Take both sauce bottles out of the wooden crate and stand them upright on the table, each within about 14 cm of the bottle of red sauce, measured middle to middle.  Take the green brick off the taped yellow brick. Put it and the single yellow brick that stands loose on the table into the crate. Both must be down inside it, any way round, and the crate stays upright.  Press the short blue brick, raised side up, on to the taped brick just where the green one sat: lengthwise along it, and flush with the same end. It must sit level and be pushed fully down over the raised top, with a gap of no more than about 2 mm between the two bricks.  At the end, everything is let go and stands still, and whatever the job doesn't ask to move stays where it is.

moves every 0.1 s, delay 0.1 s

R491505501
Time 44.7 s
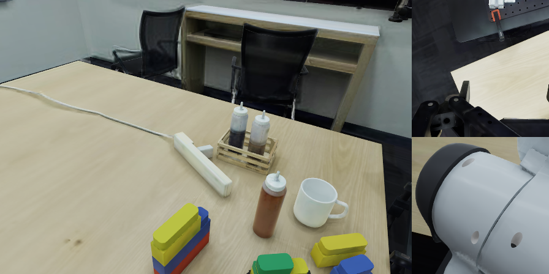C534 R623528385526596490422515440088e677443298

R481509502501499502500
R461519504501499504500
R451524504502499505500
R444528505502498504500
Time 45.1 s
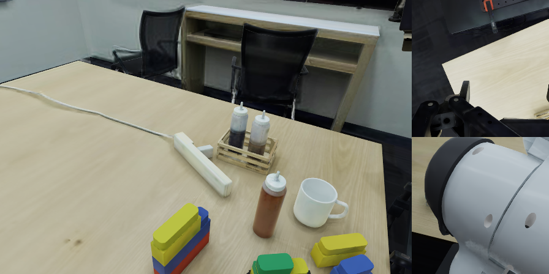C534 R612534386522597492422513439088e673442302

R443527506502498505500
R443526506501498505500
R444526506502498505500
R443527506502498505500
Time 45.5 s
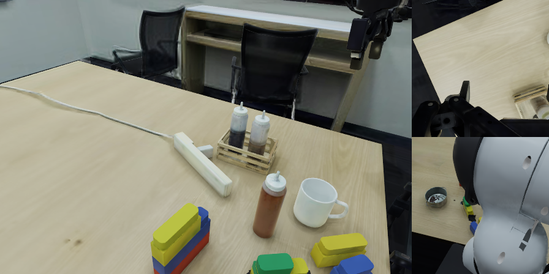C534 R589545388516599495424509436088e662441313

R443526505502499506500
R444526506501499506500
R443527506501498505500
R443527506501498505500
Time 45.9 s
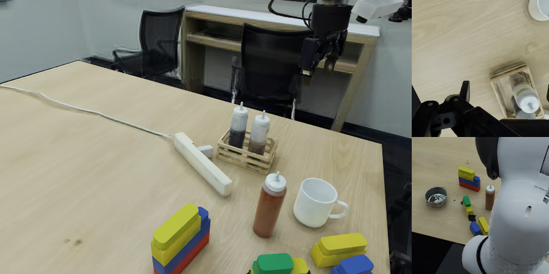C534 R566557389508600498425504434088e648443323

R444526506502498505500
R452521505501499505500
R460518504501499504500
R473511504
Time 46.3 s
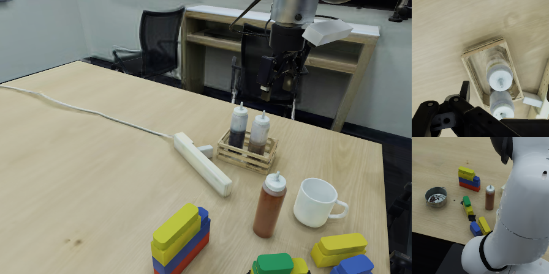C534 R544567391501600500426501432088e634448332

R481508502
R492502501
R498500501
hold
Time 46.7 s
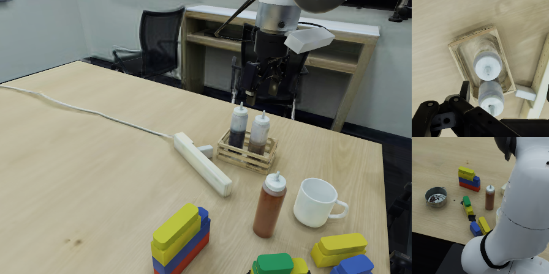C534 R538570392500600500427500432088e629451335

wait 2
R506508505
R511517510
R510533511500500500484
R505542507500500500484
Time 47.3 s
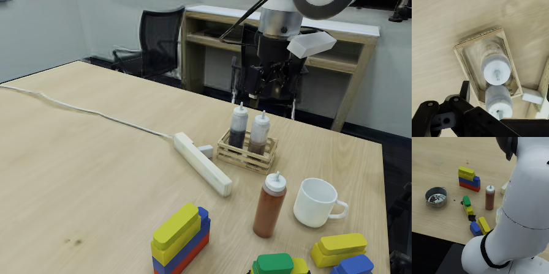C534 R541575394500600500426500432086e628452336

R500540502500499500488
R499532502
R499519501
R499513501
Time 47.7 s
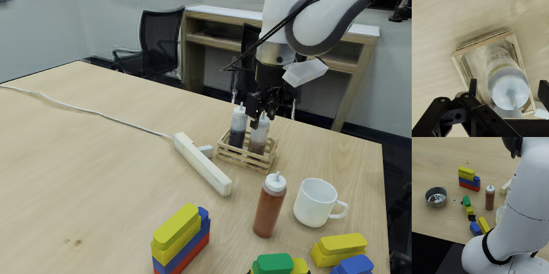C534 R542590395501600499427500432072e623456341

R499506501501500501460
R499503501501500501460
R500501500500500500460
R500500500500500500460
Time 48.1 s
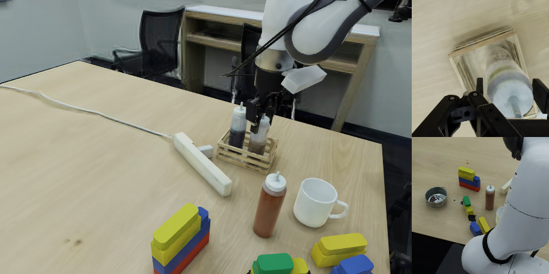C534 R542592395500600500427500432054e622458342

R499500500500501500460
R499500500500501500460
R499500500500500500460
R499500500500500500460
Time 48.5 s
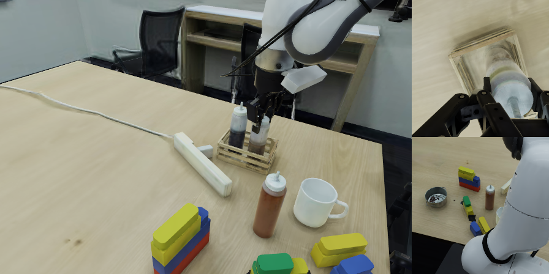C534 R542592395500600500427500432043e622457342

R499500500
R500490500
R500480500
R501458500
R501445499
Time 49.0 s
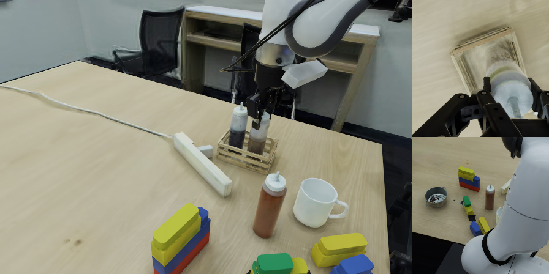C534 R541587395500600500426500432043e624456340

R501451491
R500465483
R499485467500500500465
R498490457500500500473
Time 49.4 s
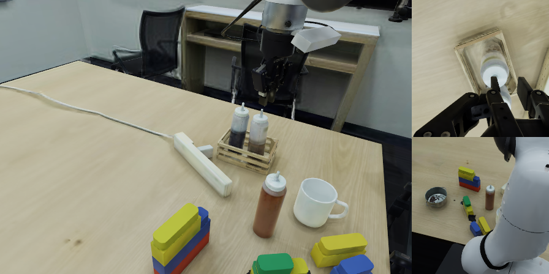C534 R541569391500600500427500432023e632450333

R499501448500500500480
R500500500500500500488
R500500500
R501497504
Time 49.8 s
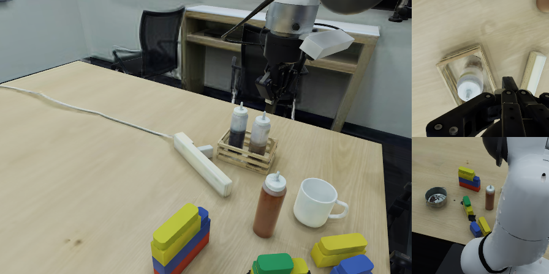C534 R540568380500600500427500432000e635447328

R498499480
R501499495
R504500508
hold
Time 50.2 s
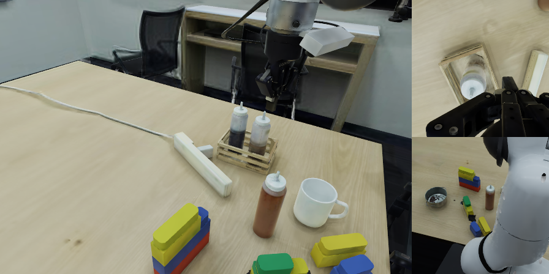C534 R541568379500600500427500432000e635447328

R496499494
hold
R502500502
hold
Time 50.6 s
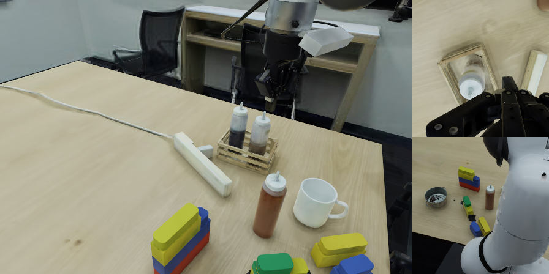C534 R540568378500600500427500432000e635447328

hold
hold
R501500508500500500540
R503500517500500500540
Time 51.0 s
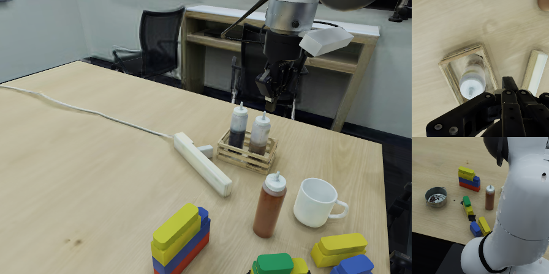C534 R540568378500600500427500432002e634447329

R504500530500500500540
R504501535500500500540
R502501527500500500540
R501501517500500500540
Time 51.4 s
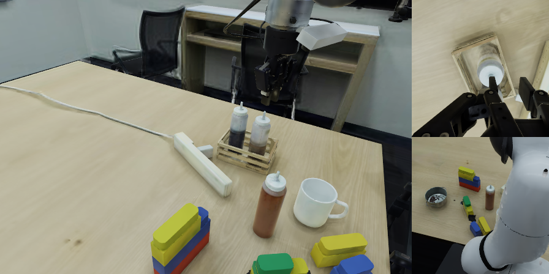C534 R542568390500600500427500432035e633449332

R499500505500500500532
R499500502500500500523
R500501500500500500514
hold
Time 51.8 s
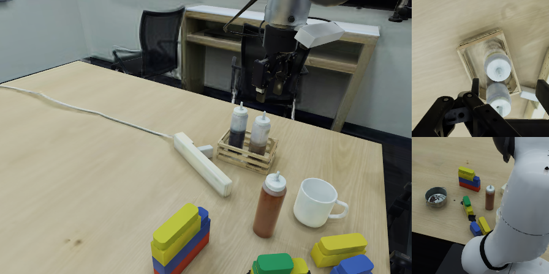C534 R542568392500600500427500432070e633449333

hold
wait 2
R499512503
R499523506
R499539506
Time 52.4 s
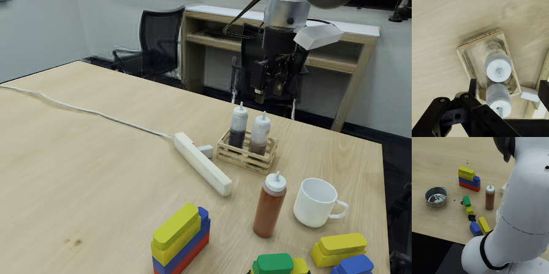C534 R542570393500600500427500432073e631450334

R499545504
R500540501
R500532501
R500518500
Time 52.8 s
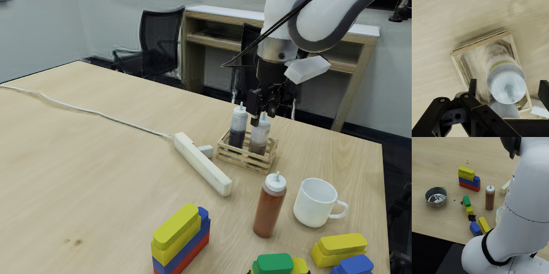C534 R542588394500600500427500432073e625455340

R500511500
R500505500500501499460
R500502500500501499460
R500500500500500500460
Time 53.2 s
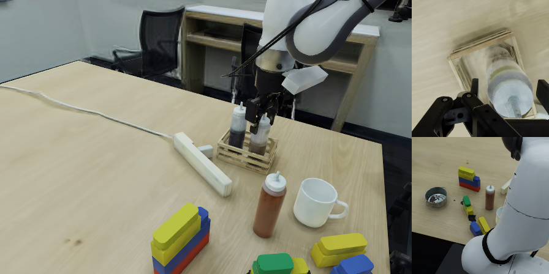C534 R542592394500600500426500432064e623457341

R500500500500500500460
R501500500500500500460
R501501500499500500460
R501501500499500500460
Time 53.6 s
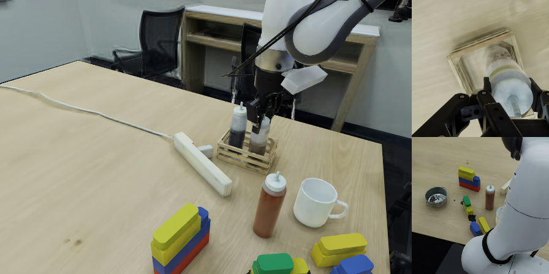C534 R542592394500600500426500432043e622457341

R501501500500500500460
hold
hold
hold
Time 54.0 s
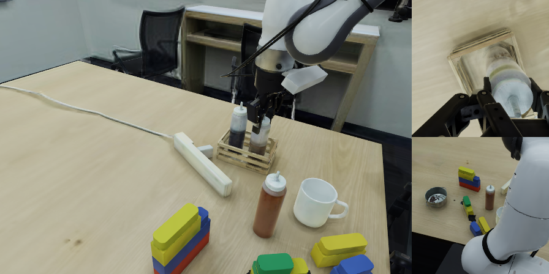C534 R542592394500600500426500432043e623457341

hold
R500489500
R500478500
R500454500
R500438500
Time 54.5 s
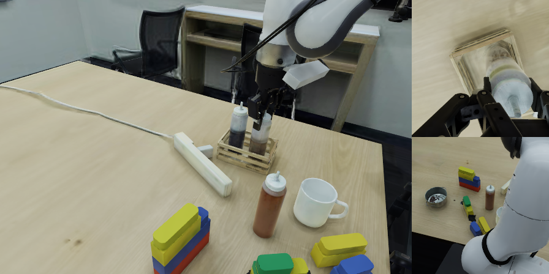C534 R542587394500600500426501432043e625455339

R500447494
R499465488
R499488469
R499493454
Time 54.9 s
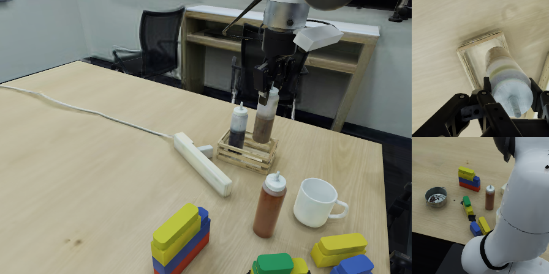C534 R542569391501600500427501432043e632449333

R501500439
R501507439
R501521452
R499527465
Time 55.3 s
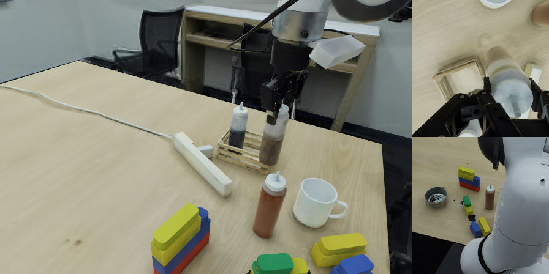C534 R543571367501600500427501432043e636446326

R499533484
R498537493
R498529500
R497519501
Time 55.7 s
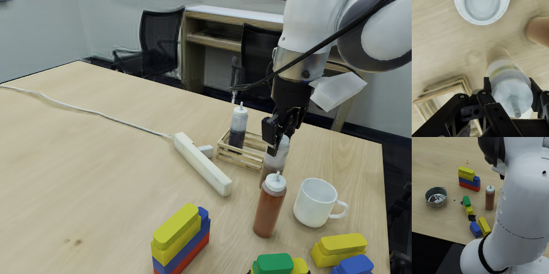C534 R544586360501600500426500432043e632448327

R497503502
R498498501
R498497501
R499497500
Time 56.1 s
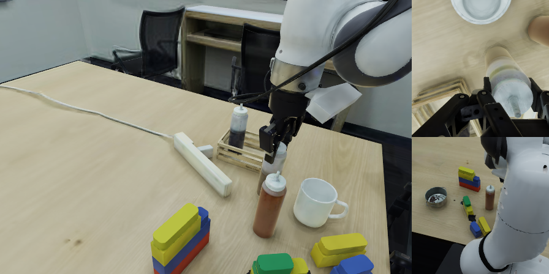C534 R543589360500600500426500432043e629449328

R499497500
R499497501
R499498501
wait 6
R500503500
R500506500
R500509500
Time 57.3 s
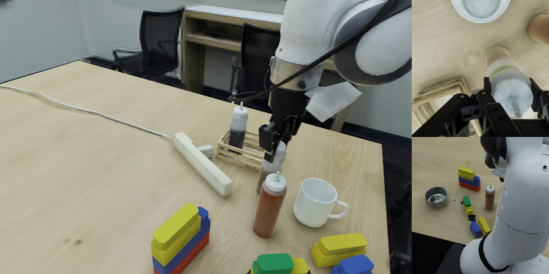C534 R543589360500600500426500432043e629449328

R499509500
R499508500
R499507500
R500505500
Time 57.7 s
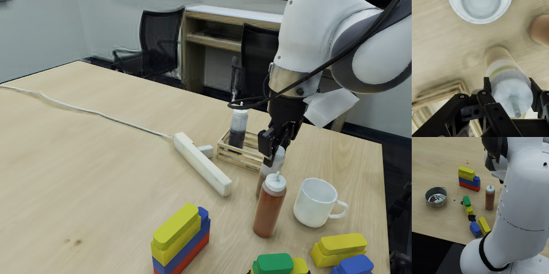C534 R543592360500600500426500432043e628450329

R500502500
hold
hold
R500500500500500500529
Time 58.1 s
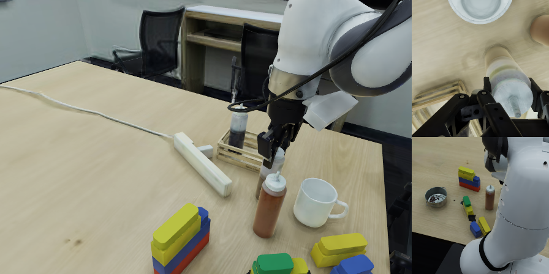C534 R543593360500600500426500432043e627451329

R500499500500500500529
R500499500500500500529
R500500500499500500521
R501501500499500500512
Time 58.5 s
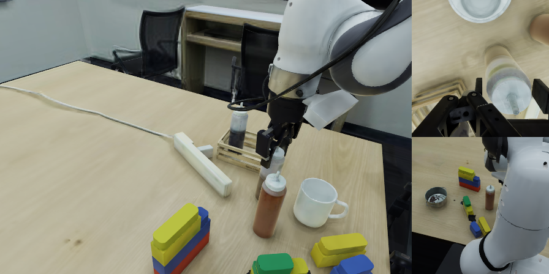C534 R543592360500600500426500432065e627451329

hold
hold
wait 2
R499490500
R500480500
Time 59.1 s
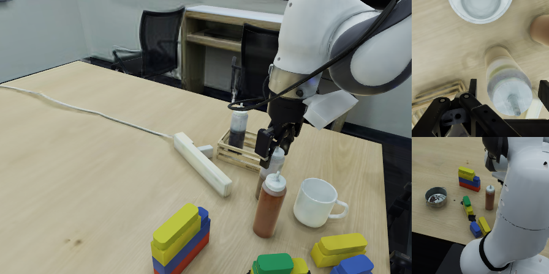C534 R543592360500600500426500432072e628450329

R500467502
R500462505
R495467521
R491473534
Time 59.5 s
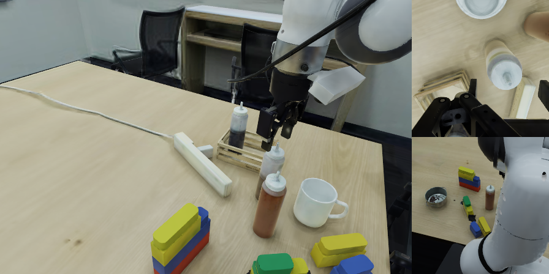C534 R542579362500600500426500432072e633448327

R487483551
R484487556
R482492559
R482494558
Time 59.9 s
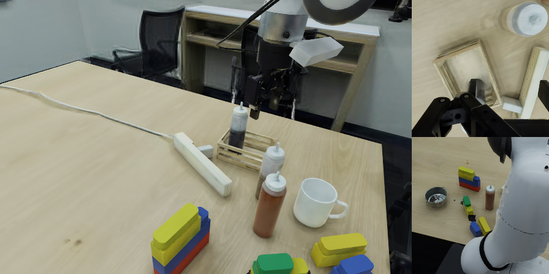C534 R537572383499600500426499432072e630450332

R485497549
R488498541
R492499527
R494499518
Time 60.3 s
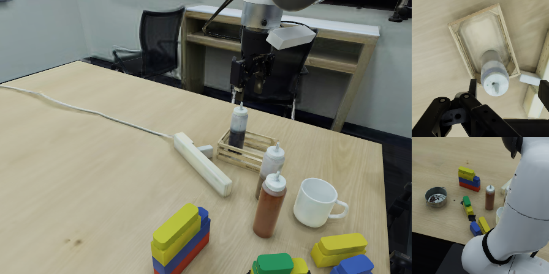C534 R531571402500600499426499432072e623457341

R498499508
R500499502
R501499500
hold
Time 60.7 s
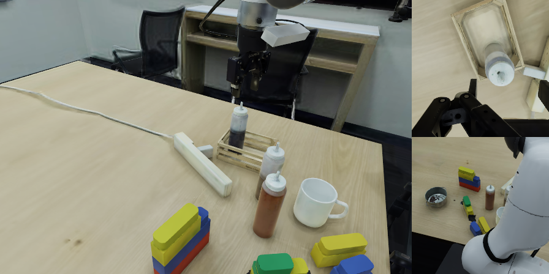C534 R529571405500600499426499432072e621459344

hold
R499509502
R497519504
R496534505
R496541504
R498536502
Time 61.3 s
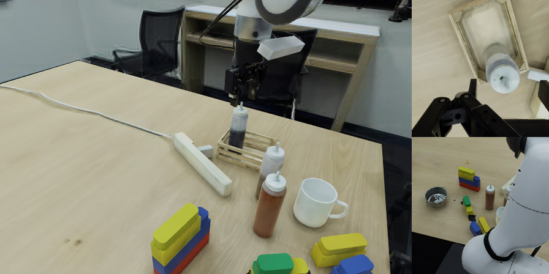C534 R529581406500600499427499432072e618462346

R499528501
R500516501
R500510501
R499505501501500500460
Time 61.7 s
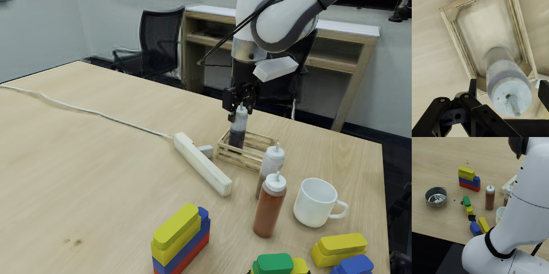C534 R528591406500600499427499432072e615467349

R500502501501500500460
R500501500500500500460
R500501500500500500460
R500500500500500500460
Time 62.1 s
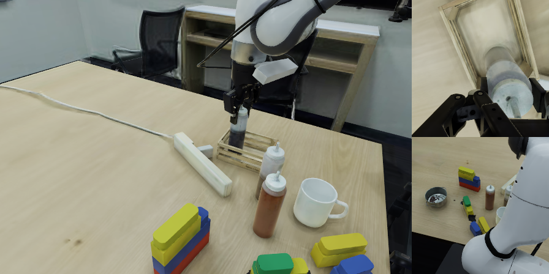C534 R528592406500600499427500432049e614467349

R500500500500500500460
R500489500500500500460
R500478500
R500454500
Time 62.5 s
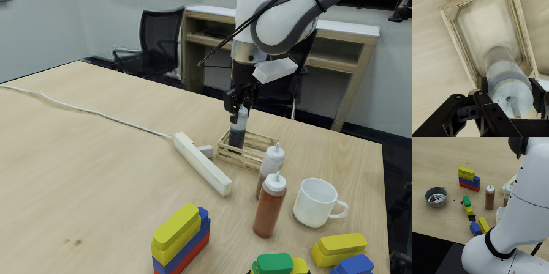C534 R528590406500600500427500432049e615466348

R501440499
R500450492499497500490
R499469486499494500490
R493490466500489500490
